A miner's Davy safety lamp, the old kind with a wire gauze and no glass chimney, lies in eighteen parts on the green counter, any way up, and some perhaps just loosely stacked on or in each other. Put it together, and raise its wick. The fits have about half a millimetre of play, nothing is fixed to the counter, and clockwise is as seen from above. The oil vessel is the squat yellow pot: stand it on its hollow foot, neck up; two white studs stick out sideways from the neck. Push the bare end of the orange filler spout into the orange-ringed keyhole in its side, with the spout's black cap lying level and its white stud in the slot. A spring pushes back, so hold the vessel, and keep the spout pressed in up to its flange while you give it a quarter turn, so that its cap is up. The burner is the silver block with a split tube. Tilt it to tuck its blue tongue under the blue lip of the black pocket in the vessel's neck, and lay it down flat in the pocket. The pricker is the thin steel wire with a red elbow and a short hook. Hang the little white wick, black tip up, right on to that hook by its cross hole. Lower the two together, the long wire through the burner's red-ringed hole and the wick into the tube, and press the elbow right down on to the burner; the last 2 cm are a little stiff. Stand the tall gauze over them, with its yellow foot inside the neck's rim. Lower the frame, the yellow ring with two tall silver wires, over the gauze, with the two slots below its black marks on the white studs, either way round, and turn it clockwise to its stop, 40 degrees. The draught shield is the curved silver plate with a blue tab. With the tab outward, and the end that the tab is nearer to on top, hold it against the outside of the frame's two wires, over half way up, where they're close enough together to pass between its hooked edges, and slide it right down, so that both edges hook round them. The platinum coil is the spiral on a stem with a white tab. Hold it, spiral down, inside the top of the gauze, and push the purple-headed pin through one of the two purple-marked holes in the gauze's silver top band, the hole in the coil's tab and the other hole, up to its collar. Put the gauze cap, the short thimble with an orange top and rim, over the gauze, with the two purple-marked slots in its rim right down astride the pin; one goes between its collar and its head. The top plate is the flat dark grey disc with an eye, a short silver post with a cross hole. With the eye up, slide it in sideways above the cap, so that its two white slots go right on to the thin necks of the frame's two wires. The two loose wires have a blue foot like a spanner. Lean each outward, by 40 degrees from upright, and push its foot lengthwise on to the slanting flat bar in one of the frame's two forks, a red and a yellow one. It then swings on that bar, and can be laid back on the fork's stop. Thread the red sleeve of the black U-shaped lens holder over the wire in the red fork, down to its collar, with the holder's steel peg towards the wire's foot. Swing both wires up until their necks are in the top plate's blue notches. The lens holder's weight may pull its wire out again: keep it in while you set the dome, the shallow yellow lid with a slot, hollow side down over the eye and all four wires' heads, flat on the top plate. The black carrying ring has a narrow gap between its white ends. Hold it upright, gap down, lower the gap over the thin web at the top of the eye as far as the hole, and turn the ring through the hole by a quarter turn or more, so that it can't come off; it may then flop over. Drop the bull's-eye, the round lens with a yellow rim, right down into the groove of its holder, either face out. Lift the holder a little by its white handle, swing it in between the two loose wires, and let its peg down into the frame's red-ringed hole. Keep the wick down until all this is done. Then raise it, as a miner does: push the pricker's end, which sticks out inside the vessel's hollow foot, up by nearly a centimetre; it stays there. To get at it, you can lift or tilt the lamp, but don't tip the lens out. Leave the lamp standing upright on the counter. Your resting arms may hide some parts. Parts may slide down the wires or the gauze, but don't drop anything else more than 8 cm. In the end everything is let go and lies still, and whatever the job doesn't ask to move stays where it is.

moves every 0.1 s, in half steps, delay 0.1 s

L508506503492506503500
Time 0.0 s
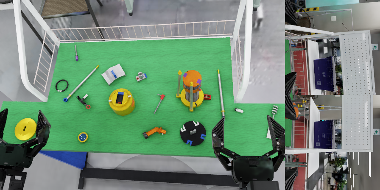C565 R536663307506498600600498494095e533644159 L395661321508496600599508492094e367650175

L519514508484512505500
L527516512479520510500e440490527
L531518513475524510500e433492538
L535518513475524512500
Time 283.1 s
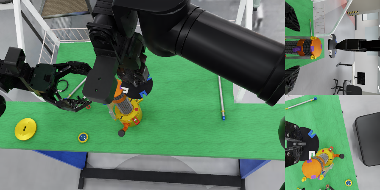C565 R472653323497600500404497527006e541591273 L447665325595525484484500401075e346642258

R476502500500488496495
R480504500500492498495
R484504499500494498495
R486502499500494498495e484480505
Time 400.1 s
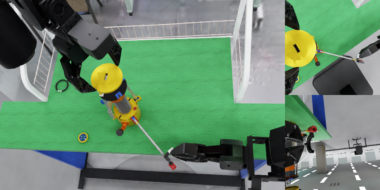C565 R489686286401512512490401514007e567631223 L457652324518597485436500423080e370591293

R493500509
R493500509
R493500511
R493502511
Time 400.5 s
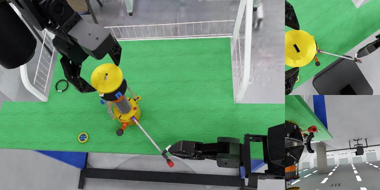C565 R488686288402512513490401513007e566632224 L457652324518597485436500423080e370591293

R491500511
R491502511
R491500513
R493500509
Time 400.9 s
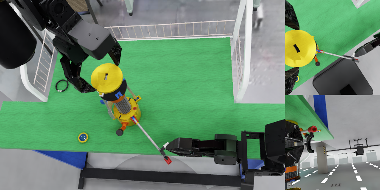C565 R486687290402512513490401514007e565633225 L457652324518597485436500423080e370591293

R493500509
R491502509
R493500507
R495498508498500498495
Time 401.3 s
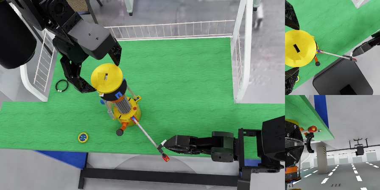C565 R485687292402512513490401513007e564634227 L457652324518597485436500423080e370591293

R493498511
R493496509
R493498509496500498495
R491496511494500497495
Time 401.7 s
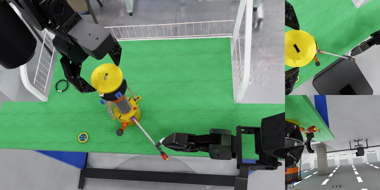C565 R484687294402515513488402516007e563634228 L457652324518597485436500423080e370591293

R493496509
R493496509
R491498511496500498495
R493496509
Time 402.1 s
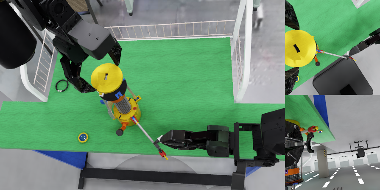C565 R482686295402516512487403518007e563634229 L457652324518597485436500423080e370591293

R496498504e503490510
Re504490506
hold
hold
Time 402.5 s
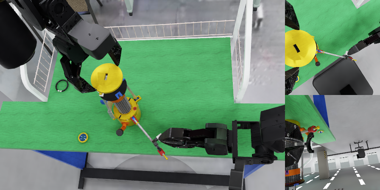C565 R482686296402516512486403519007e563633231 L457652324518597485436500423080e370591293

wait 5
L500506500
L500512500
L500512498
L500514498
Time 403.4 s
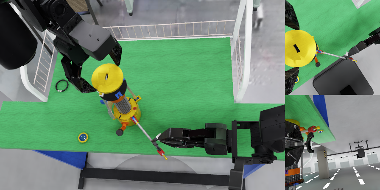C565 R482686296402516512486403519007e563633231 L457654324519597485437500423080e371592293

L500514498
L500512496498500502490
L500510496
L500512498
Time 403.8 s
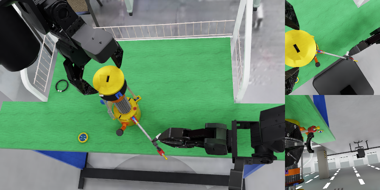C565 R482686296402516512486403519007e563633231 L457655324518597485436500423080e371592293

L498514500
L498514500
L498514498
L496514498500500498490
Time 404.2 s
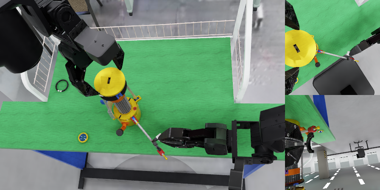C565 R482686296402516512486403519007e563633231 L457658324518597485436499423080e371593293

L496510498
L498504498
hold
hold
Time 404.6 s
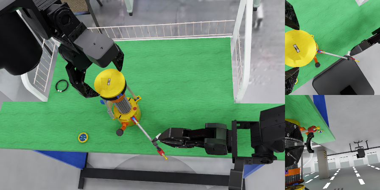C565 R482686296402516512486403519007e563634231 L456659324518597485436500423080e370594293

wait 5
R496502504
R493504509
R493504509
R495506508
R493506511
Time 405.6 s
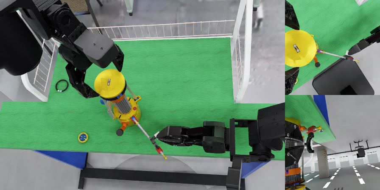C565 R481686298402516513487403519007e562634232 L456659324518597485436500423080e370594293

R493506509
R493506509
R493506509
R493506507
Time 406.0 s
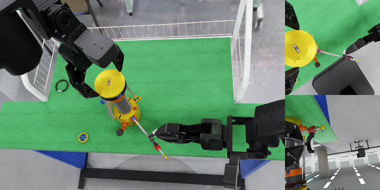C565 R479687300402516513487403519007e560635234 L456659324518597485436500423080e370594293

R493506509
R493506509500498500495
R493506507e495496516
R493504509
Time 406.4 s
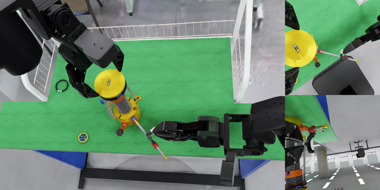C565 R477687302402515512487403518007e559636237 L456659324518597485436500423080e370594293

R493506511
R493504511
R493504509
R493506511
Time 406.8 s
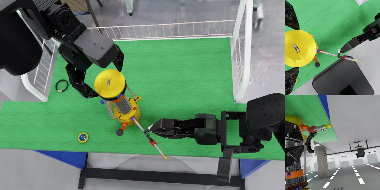C565 R476688303402515512487403518007e558636239 L456659324518597485436500423080e370594293

R493506509
R493504509500500502495
R493506509
R493504509
